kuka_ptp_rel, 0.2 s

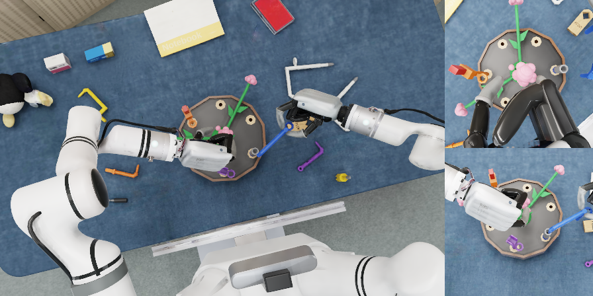R joints 38 -60 2 -96 -108 50 56, 309 -137 213, -48 83 -27, 87 50 -2, 10, tips -19 104 110, -36 115 135, -30 83 79, -44 83 63, -60 81 54. L joints -91 -80 37 -63 120 92 40, 331 21 220, 34 -25 -91, -69 -72 -6, 47, tips 20 92 128, 41 132 142, 32 81 77, 43 81 61, 56 86 48. Camera 225 42 1008, 10 -2 -99, -24 -97 0

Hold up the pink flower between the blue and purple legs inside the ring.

R: PTP_REL {A1 -0.90, A2 -2.53, A3 2.29, A4 -4.31, A5 4.90, A6 -3.71, A7 -8.42}
R: GRIP(0.0)
L: GRIP(52.5)
